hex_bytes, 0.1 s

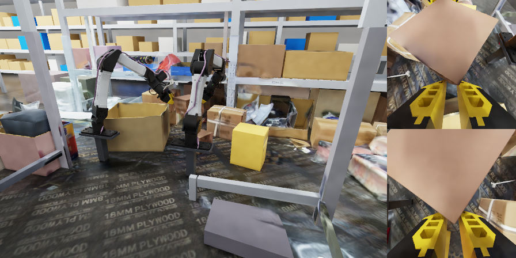R 64 344 1279, -46 89 7, 24 5 97, 18. L -131 358 1307, 73 64 -22, -24 -5 -97, 18. Camera 665, 0 38 92, 100 0 0

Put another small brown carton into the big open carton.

88C80480681E7F97F8D557F38277697FE7FB7E4D44
